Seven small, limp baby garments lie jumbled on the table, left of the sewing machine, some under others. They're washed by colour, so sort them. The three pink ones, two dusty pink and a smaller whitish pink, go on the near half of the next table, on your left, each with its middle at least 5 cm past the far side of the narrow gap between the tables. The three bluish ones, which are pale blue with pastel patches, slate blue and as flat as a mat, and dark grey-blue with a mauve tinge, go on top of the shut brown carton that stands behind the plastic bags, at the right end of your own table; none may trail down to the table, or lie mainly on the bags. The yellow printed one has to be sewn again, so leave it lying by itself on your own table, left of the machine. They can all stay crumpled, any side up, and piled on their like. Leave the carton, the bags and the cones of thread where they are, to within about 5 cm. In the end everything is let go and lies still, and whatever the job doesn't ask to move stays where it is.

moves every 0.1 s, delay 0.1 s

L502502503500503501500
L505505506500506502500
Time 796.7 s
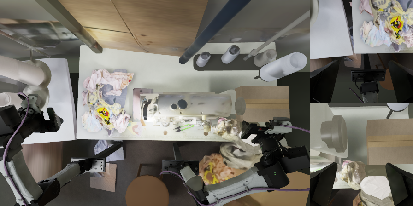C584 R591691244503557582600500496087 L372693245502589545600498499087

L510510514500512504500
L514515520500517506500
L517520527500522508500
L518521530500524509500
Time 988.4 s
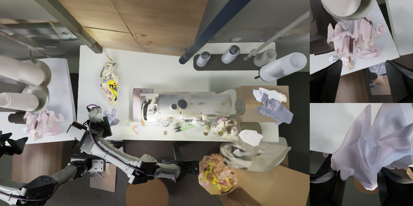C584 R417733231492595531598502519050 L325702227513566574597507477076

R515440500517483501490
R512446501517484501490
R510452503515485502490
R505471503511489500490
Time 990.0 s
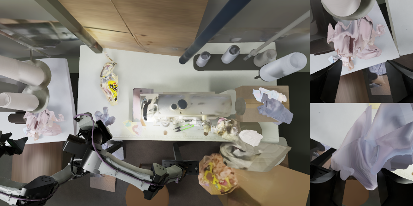C584 R422708231479585548591499541050 L325702227513566574597507477076

hold
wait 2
R506485501502498502490
R512470502506495503490
R520448503510491506490
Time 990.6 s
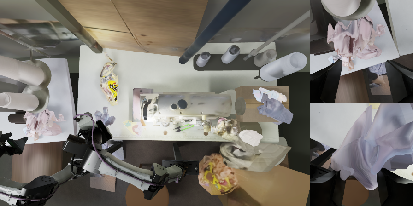C584 R423708231479585549591499542050 L325702227513566574597507477076

R525432503513489508490
R530427505515488508490
R533427508515488508490
R539432508514490507490
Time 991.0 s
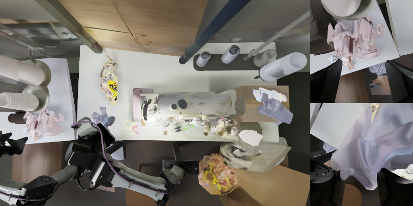C584 R430688232465575556586501552050 L325702227513566574597507477076

R543437506513491506490
R549444503511493505490
R553449501510494505490
R557455500509496505490
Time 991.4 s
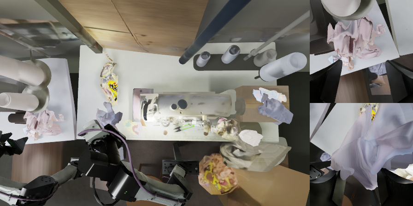C584 R445667236458562566584499555050 L325702227513566574597507477076

R558459500508498506490
R550468499506500505490
R541477498504501504490
R534484498502501503490
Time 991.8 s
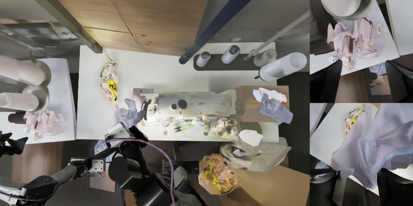C584 R466654239459552575587498549050 L325702227513566574597507477076

R522491499
R524493500499502502490
R528493499499504502490
R536493499499507503490
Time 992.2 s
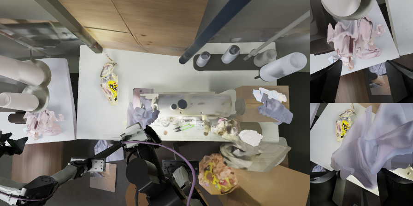C584 R476652240463550578590498544050 L325702227513566574597507477076

R528493497500505503490
R527494496500505503490
R528496498500506503490
R535498502498510502490
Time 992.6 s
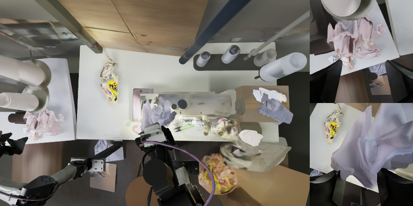C584 R490650241475550583595498530050 L325702227513566574597507477076

R523500501498506502490
R522501501498505502490
R526501502498506502490
R535501503498509502490
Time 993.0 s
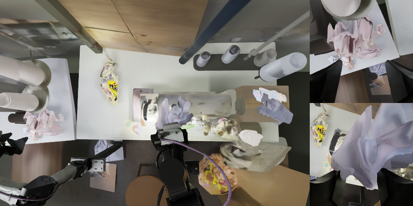C584 R502650242487550585599498516050 L324702227513566574597507477076

R524500501499505502490
R522499501499503503490
R525499501500504503490
R534499501500506503490
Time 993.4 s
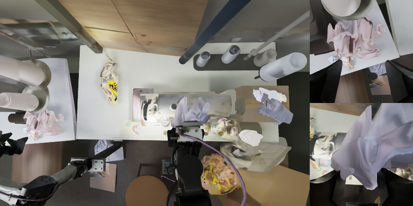C584 R515650243499552585600498502050 L324702227513566574597507477076

R522498501501503502490
R521499502501501502490
R524500502501501503490
R534501503501504503490
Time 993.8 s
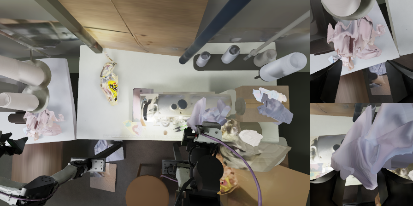C584 R527650242510552585599498489050 L324702227513566574597507477076

R523502505
R521502507501499503490
R526502509501499503490
R536502509502502502490
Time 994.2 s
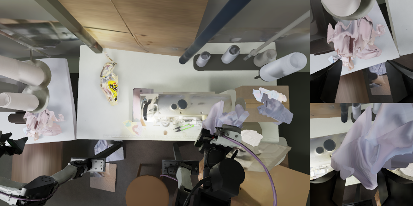C584 R539651240519553583598498479050 L324702227513566574597507477076

R527502513
R527502515502498502490
R532502516503499502490
R542502515503501502490
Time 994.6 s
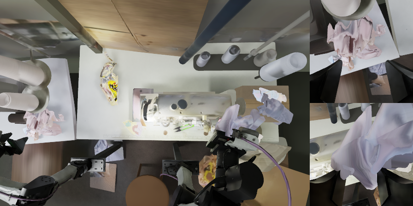C584 R550653238526554580596498471050 L324702227513566574597507477076

R534500516503499501490
R533502517503498501490
R535501517504497500490
R542501514505498499490
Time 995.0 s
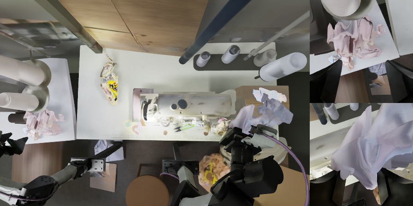C584 R561656239531557577593499464050 L324702227513566574597507477076

R535500515505497499490
R535505517504495499490
R537510519503494499490
R544516518502494499490
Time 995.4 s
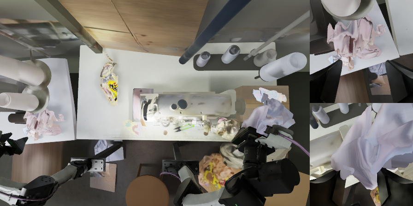C584 R572657239535556576592498460050 L324702227513566574597507477076

R538515518501494500490
R537517519501492500490
R537518519501490499490
R541520518501490498490
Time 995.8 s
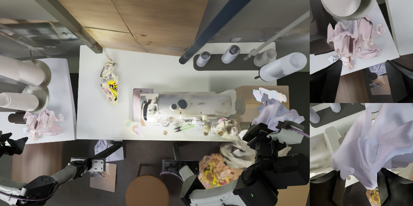C584 R583663241535558574592496460050 L324702227513566574597507477076

R535518517502491499490
R536521518501490500490
R537523518501490500490
R542525518501490499490
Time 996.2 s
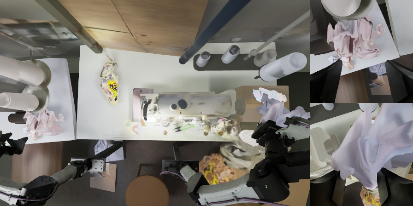C584 R592669243533560573593493464050 L324702227513566574597507477076

R535517516502491498490
R531519516501489498490
R529521516500488497490
R531528517498487497490
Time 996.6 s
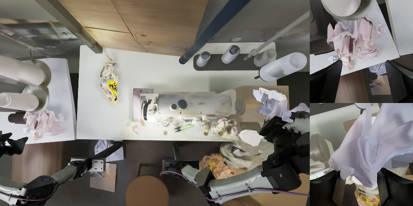C584 R602677245530564571595491469050 L324702227513566574597507477076

R526525515499488499490
R520530515496487499490
R514534514494486499490
R509537513492486500490
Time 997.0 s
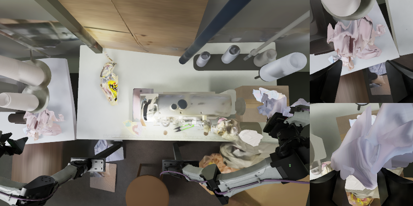C584 R609686247526568569596486478050 L324702227513566574597507477076

R505546513489486502490
R501556514485485503490
R498557513485486504490
R497560511486488505490
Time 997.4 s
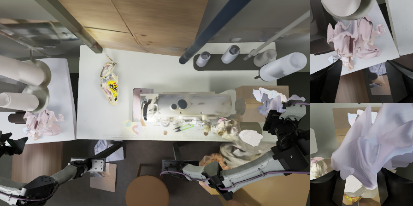C584 R610694250521574564597480491050 L324702227513566574597507477076

R497561508487489505490
R499562508487490504490
R502545510492492502490
R504541511495493501490
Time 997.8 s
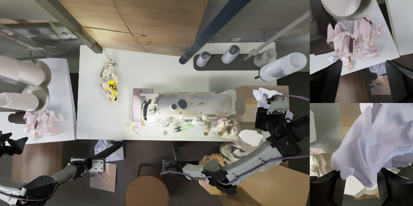C584 R608710250513584553598482503050 L324702227513566574597507477076

R505541511497495501490
R504543510497496502490
R503535510499497501490
R504526511501497500490
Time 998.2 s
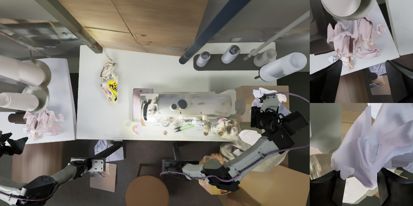C584 R608721250511587548598483508050 L324702227513566574597507477076

R503522510502498501490
R502517509502498501490
R501515509502498501490
R500512508502498502490
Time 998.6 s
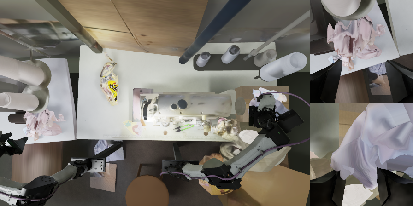C584 R609727251512587548598482509050 L324702227513566574597507477076

R499512507
R499513506
R498515506501498502490
R498515506501498502490
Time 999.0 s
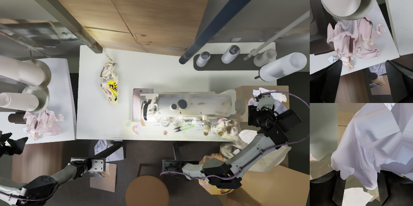C584 R609729252512587548598481509050 L324702227513566574597507477076

R498511506501498502534
R498508505501498502534
R498506505501499502529
R498506504501499503500
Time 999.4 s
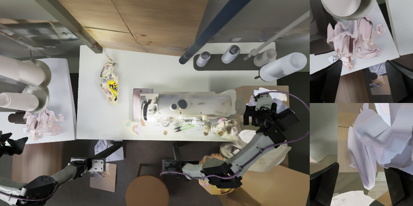C584 R609731252512587548598481510082 L324702227513566574597507477076

R497506504501499503500
R496506504501499503500
R496506504501499503500
R497506504501499503500
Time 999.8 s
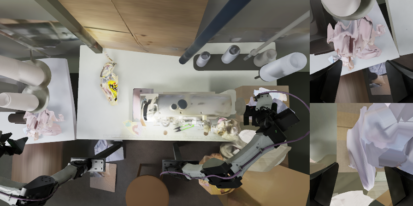C584 R609731252513587548598480510083 L324702227513566574597507477076

R497506504501499503500
R497505504501499503500
R497505504501499503500
R498505503
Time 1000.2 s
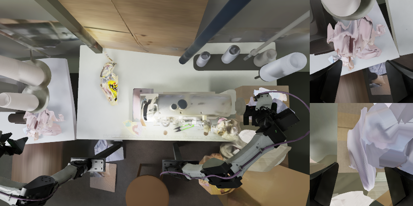C584 R609731253512587548598481510083 L324702227513566574597507477076

R499505502
R499504501
hold
hold
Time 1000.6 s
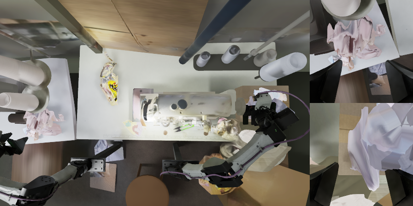C584 R608732253510587548598483510083 L324702227513566574597507477076

hold
hold
hold
hold
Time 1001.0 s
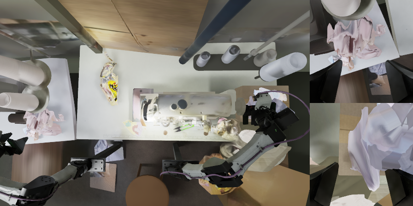C584 R608732253510587549598483511083 L324702227513566574597507477076

hold
R499492494
R499484489501500500500
R498474483
R497464480502501499500
R500448477505506499500
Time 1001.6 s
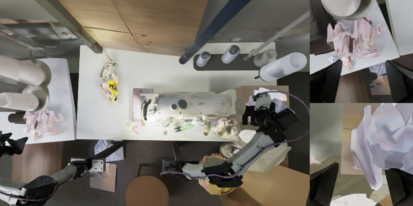C584 R607731252508587549598485511083 L324702227513566574597507477076

R502435475508510499500
R503423478511514499500
R501419481513518500500
R497424485514520502500
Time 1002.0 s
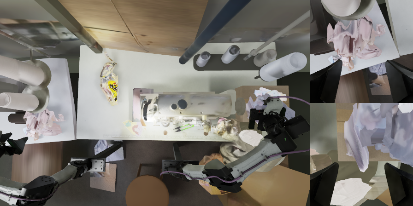C584 R611719248511584553599485502083 L324702227513566574597507477076

R495432488514522504500
R495439490514523505500
R497442492515523505500
R499447494515523504500
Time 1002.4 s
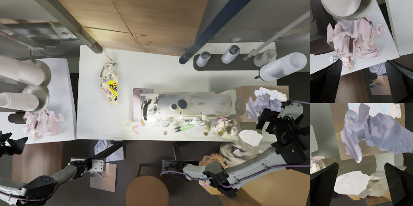C584 R613702248520577561598489482083 L324702227513566574597507477076

R501450495515524504500
R501455496513522504500
R503456496513521503500
R503469494508516502500
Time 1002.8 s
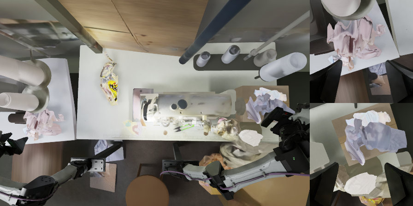C584 R613689249529569566593497463083 L324702227513566574597507477076

R504487492504511502500
R504498491500508502500
R505500491499506501500
R505500491499506501500
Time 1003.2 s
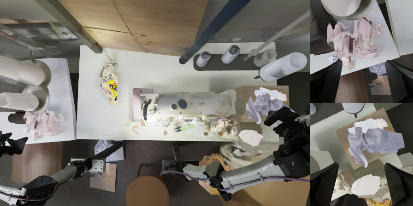C584 R612683250533565569590501456083 L324702227513566574597507477076

R505500490498505500500
R506500491498505500500
R505500492498504499500
R504498496
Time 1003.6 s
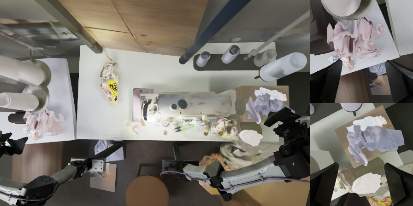C584 R613684248534566567588502453083 L324702227513566574597507477076

R502497498
R500497499
R500497500
R500497500
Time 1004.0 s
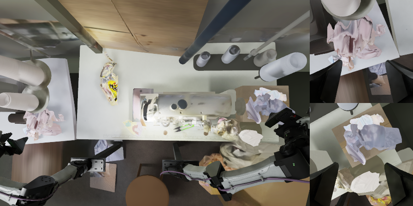C584 R614684248535567565587501451083 L324702227513566574597507477076

R500497501
R500497501
R499499501
R499501500
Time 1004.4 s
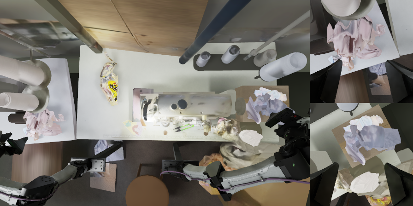C584 R614683248536566566587501451083 L324702227513566574597507477076

hold
hold
hold
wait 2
R500497501
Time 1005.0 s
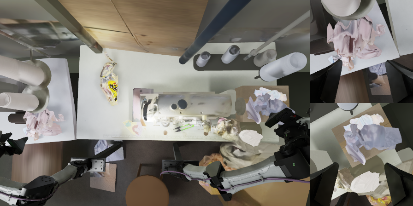C584 R614684248535567565587501451083 L324702227513566574597507477076

R500496501
R500496500
R500496501
R500496501
